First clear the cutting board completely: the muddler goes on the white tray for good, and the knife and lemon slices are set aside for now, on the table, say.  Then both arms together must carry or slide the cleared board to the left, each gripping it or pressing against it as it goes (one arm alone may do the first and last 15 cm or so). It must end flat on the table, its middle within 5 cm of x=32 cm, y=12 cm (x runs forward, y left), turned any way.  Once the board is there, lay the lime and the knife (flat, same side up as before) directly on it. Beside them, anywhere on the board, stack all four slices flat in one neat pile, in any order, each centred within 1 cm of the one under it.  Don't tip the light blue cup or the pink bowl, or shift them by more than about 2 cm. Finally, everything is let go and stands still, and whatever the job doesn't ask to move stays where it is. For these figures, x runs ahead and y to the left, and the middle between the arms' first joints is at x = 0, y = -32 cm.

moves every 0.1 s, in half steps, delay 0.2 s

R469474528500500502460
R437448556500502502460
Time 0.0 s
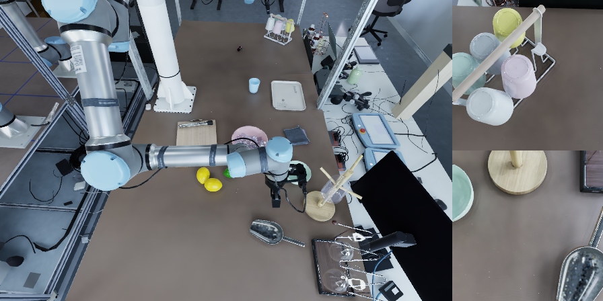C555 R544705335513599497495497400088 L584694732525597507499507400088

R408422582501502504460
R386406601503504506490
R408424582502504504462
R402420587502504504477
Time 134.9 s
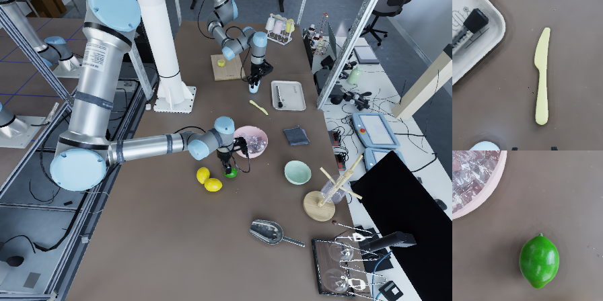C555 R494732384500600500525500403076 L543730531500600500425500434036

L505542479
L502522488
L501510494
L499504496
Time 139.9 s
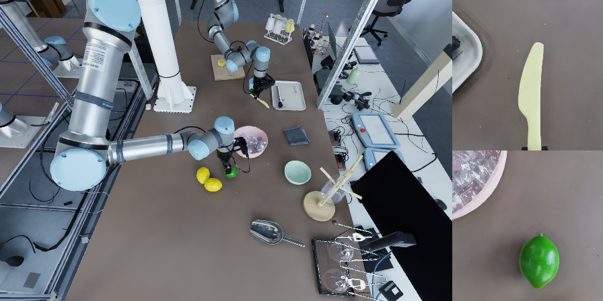C555 R494732384500600500525500403076 L546734524500600500422500437017

L482336561500510500490
L486368550500508500490
L484362552500508500490
L483354557500508500490
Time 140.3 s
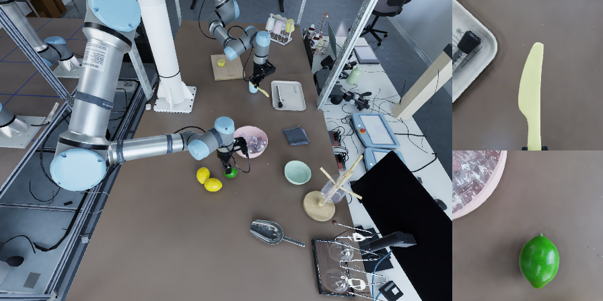C555 R494732384500600500525500403076 L544717530500600500420500440017

L482338561500508500490
L484370550500506500490
L484362552500508500490
L483354555500508500490
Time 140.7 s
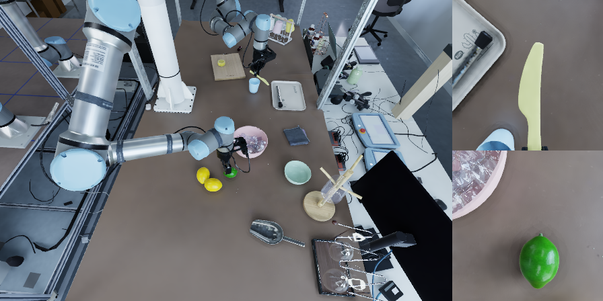C555 R494732384500600500525500403076 L543699536500600500418500442017

L482338561500508500490
L486368548500508500490
L484358548500508500490
L482350551500508500490
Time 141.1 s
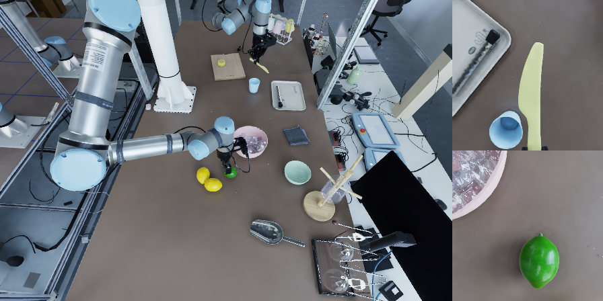C555 R494732384500600500525500403076 L541685542500600500417500444017

L481334557500510500490
L483366544500508500490
L484358548500508500490
L482352551500508500490
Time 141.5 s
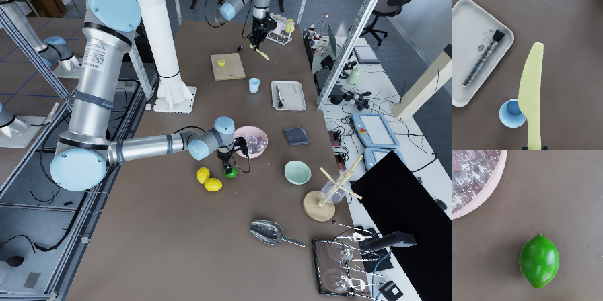C555 R494732384500600500525500403076 L540665549500600500415500448017

L481334557500508500490
L484366546498508500490
L484358548498508500490
L482352551498508500490
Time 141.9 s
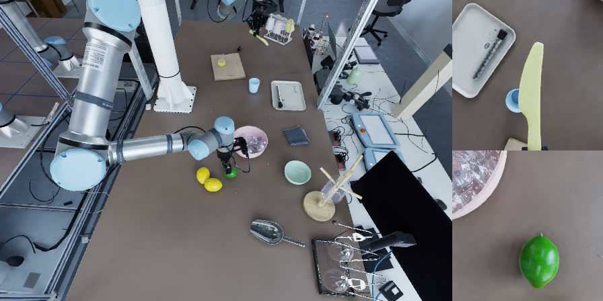C555 R494732384500600500525500403076 L538647555500600500413500450017

L481336557500510500490
L484368546500508500490
L484360548500508500490
L486398534
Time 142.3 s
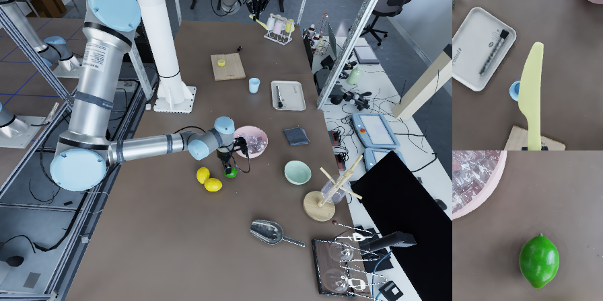C555 R494732384500600500525500403076 L536630561500600500411500454017

L489428524
L492456513
L495478507
L497488504
